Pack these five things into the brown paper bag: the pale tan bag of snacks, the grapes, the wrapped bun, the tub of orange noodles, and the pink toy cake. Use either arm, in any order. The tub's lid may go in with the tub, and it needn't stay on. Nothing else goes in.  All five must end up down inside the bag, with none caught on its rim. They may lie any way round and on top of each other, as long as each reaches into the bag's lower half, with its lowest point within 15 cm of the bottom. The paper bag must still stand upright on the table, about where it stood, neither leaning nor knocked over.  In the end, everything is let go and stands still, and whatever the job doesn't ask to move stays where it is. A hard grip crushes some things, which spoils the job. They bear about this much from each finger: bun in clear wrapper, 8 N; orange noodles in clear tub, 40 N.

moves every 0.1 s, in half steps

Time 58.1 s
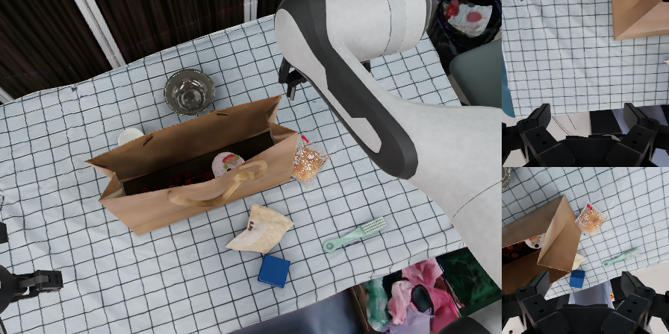C573 R531688338495596474599502489085e570613242 L414686255501600500597499525085e480611155

R563530509477534499500
R551548505477534500500
R540560501478536501500
R530566498479536499500
R523578495483534501500
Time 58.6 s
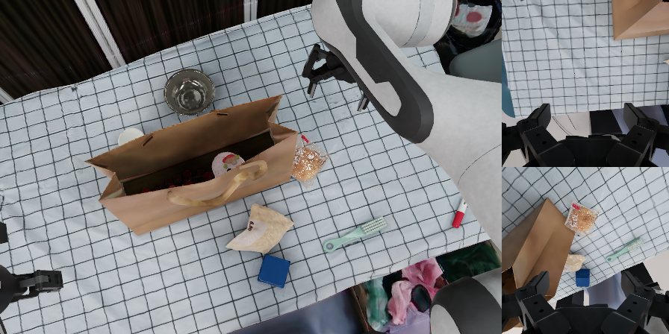C573 R540699341487593464595502469085e572617249 L414686255501600500597499525085e480611155

R515586493485534499500
R511594491487534500500
R508572490492528499500
R508574490491528501500
R508576490493530502500
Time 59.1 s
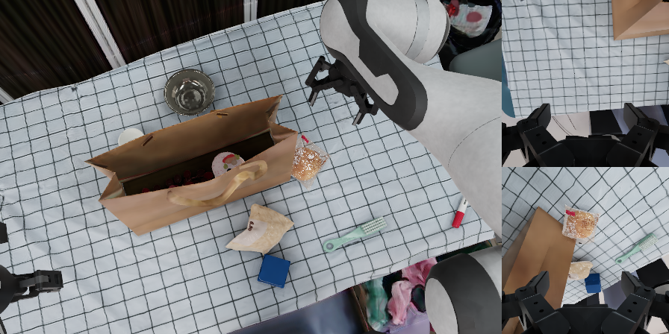C573 R541715341479590462589501454085e573620254 L414686255501600500597499525085e480611155

R510584491491532501500
R510568489494526500500
R510574489491526501500
R508578490493528502500
R508586490493532502500
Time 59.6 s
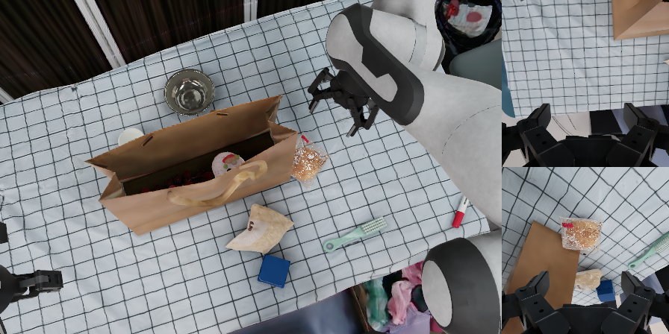C573 R542729342471588462581501441085e573622258 L414686255501600500597499525085e480611155

R508570488493526502500
R506574487491526501500
R503574486493528502500
R500576487493530502500
R501566485493526502500
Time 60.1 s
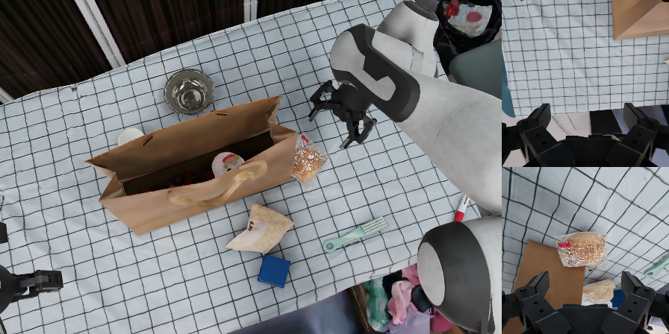C573 R542744341463586465571501429085e574626262 L414686255501600500597499525085e480611155

R496556482494522500500
R491544482496520499500
R487534481496518499500
R487528481498514499500
R487522481498512499500
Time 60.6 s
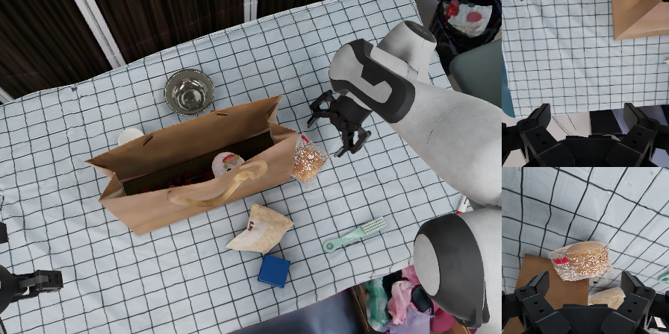C573 R541753340459585467563501423085e574628264 L414686255501600500597499525085e480611155

R487520481498512499500
R487518481496510499500
R489518483497510497500
R489518483497510497500
R491514484499508497500
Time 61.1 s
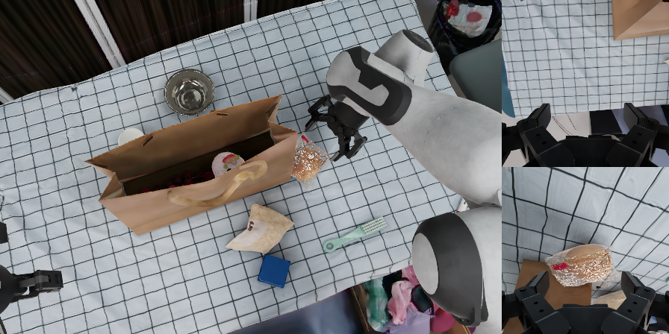C573 R540756339457585469560501420085e573628265 L414686255501600500597499525085e480611155

R491508484498506499500
R492504487
R494500487
R496500488
R496500488
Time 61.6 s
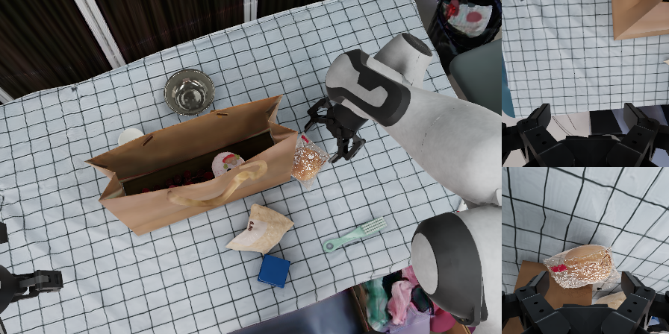C573 R539757339457585469559501419085e573629265 L414686255501600500597499525085e480611155

R496500488
R497496490
R499494496
R501492496
R503492499
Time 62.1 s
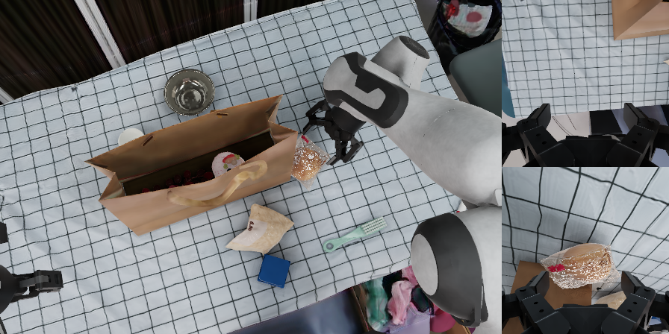C573 R538758338457585469558500419085e573628265 L414686255501600500597499525085e480611155

R503492499
R503494499
hold
hold
hold
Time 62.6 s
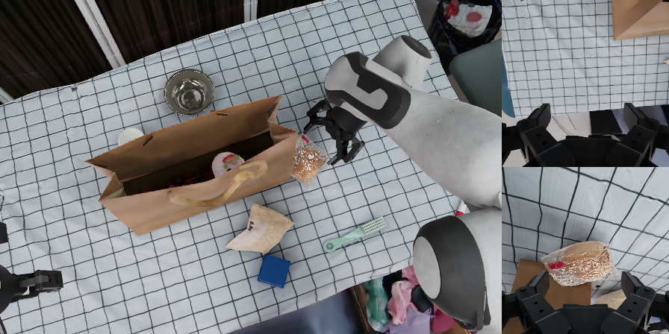C573 R539757337457585470558500418085e573628264 L414686255501600500597499525085e480611155

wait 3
R485526489500502500500
R470548477500504500500
R470550477
R468560476
R470564483
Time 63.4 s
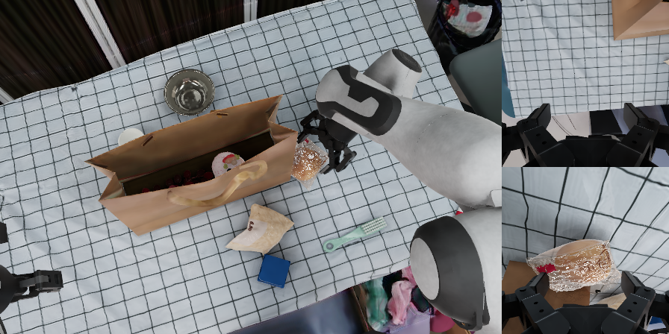C573 R535762333456585470556500417085e572628265 L414686255501600500597499525085e480611155

R470564488
R470566490
R475554493
R482542498
R489528502
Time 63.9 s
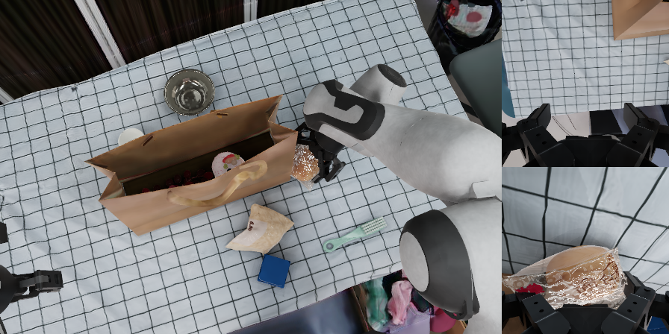C573 R531770330456585470555499417085e571631267 L414686255501600500597499525085e480611155

R494518506
R495514509
R495512509
R496512507502498501488
R498510506500498500488
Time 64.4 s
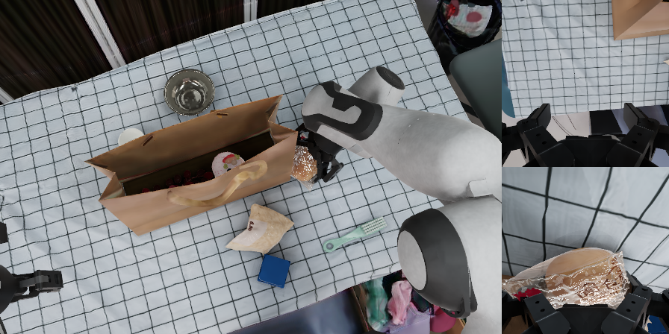C573 R530772330456585470556500417077e570632268 L414686255501600500597499525085e480611155

R500508506500498500492
R500506506
R500506506
R501504504
R499502502
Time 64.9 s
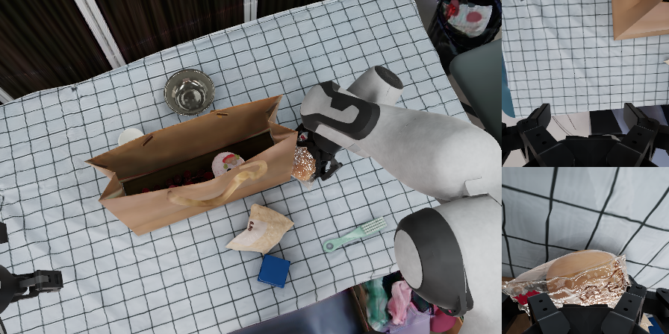C573 R530772331456585471556500417073e570633268 L414686255501600500597499525085e480611155

R500502500
hold
hold
R507488504
R516474508
R526452515
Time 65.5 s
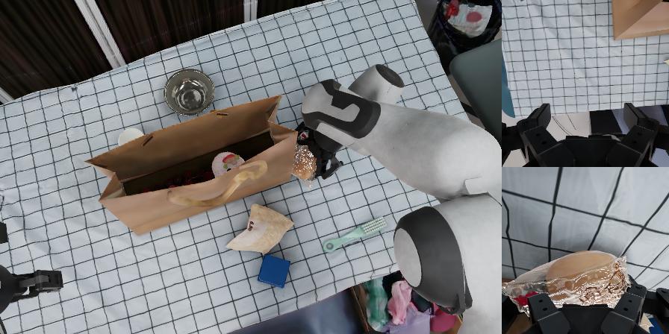C573 R531772332456585471556500417073e570633268 L414686255501600500597499525085e480611155

R536428519
R542394519498488499500
R549364519499476497500
R540336507502466494500
R526318498504462493500
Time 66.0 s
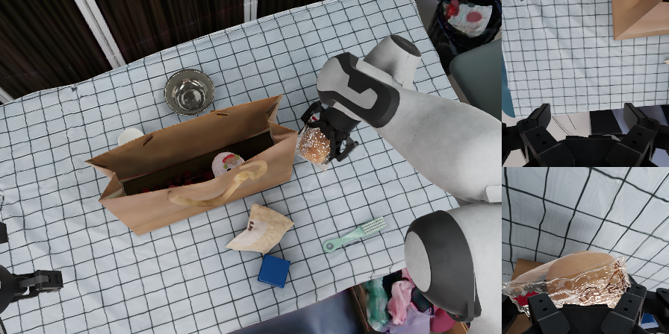C573 R537756338459585467564501423073e572629265 L414686255501600500597499525085e480611155

R515360486504472495500
R511408480502482494500
R512456477499490496500
R513484475498494495500
R513492475498496495500
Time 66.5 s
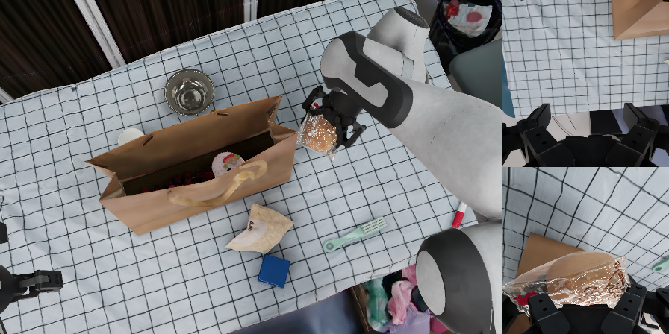C573 R537743339462586465571502429073e573624260 L414686255501600500597499525085e480611155

R512492477498496495500
R509490480
R506488483
R504486489
R503486491
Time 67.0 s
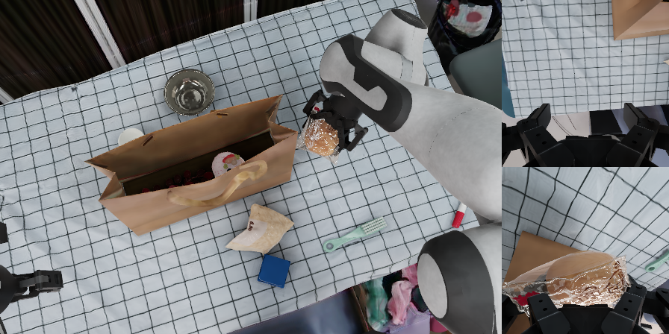C573 R538743337465586463572500431073e573624259 L414686255501600500597499525085e480611155

R502490494
R501496498
hold
R499504502
R499504504
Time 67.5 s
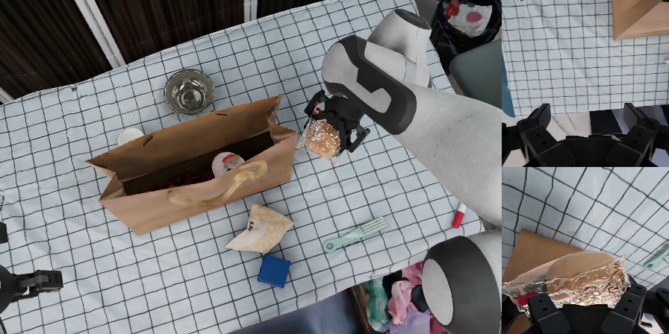C573 R538741336465586464572500430073e573623258 L414686255501600500597499525085e480611155

R499504504
R499504504
R499504504
R499504504
R499504504
R501504504
R510466514500490500500
R519428524501478498500
R514382522503468499500
R504350518504462501500
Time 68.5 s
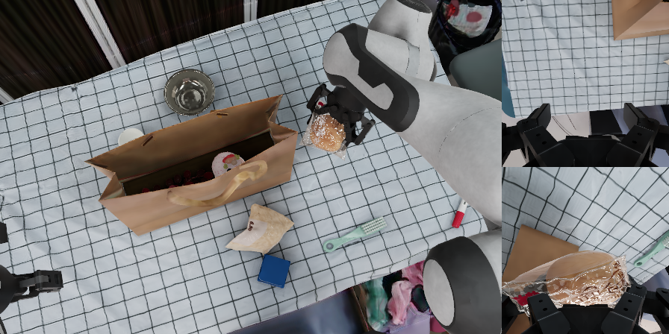C573 R540733337470587460577498437073e574622257 L414686255501600500597499525085e480611155

R494332506506458502500
R487328495506456502500
R480332489506454500500
R477338486506454500500
R457352483511452498500
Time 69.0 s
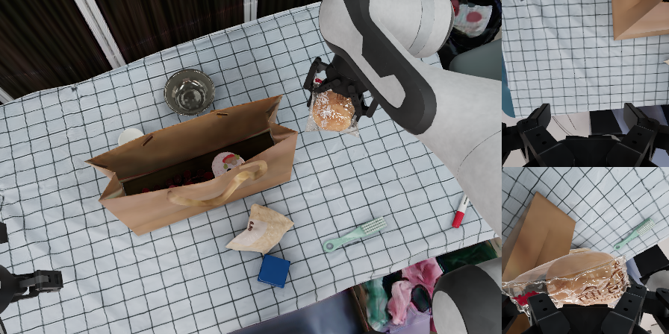C573 R538703336481589458590499457073e573617250 L414686255501600500597499525085e480611155

R439362479514448496500
R424394476518452496500
R415422475520456496500
R418446474520460498500
R420466475520464498500
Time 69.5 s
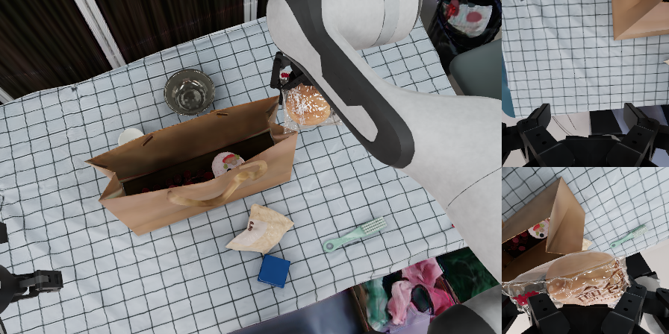C573 R523686331495593465598498481073e569615244 L414686255501600500597499525085e480611155

R419478479522466499500
R413484483525468500500
R436492489520474503500
R436494484522476503500
R434496482522474503500
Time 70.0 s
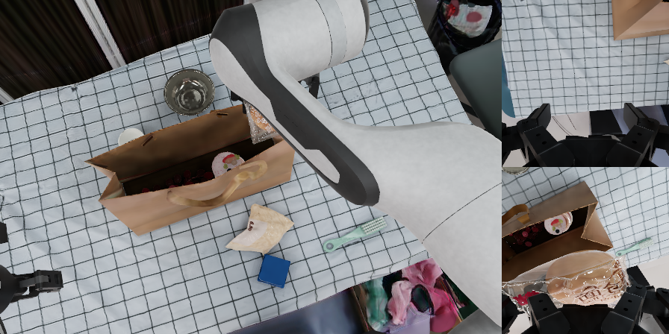C573 R508683329500597476600498495073e566613240 L414686255501600500597499525085e480611155

R425494479527472503500
R441494480520476503500
R436494476522476503500
R432494477521474505500
R422494475526472505500
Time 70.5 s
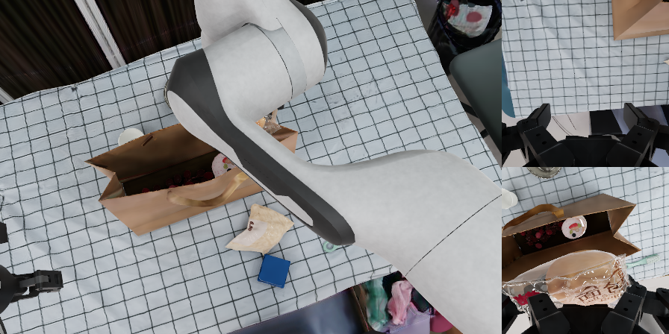C573 R495682325502599488600499508073e564612236 L414686255501600500597499525085e480611155

R439496479520478505500
R436494476521476505500
R433494479521476505500
R423492478525474507500
R439494479520478505500
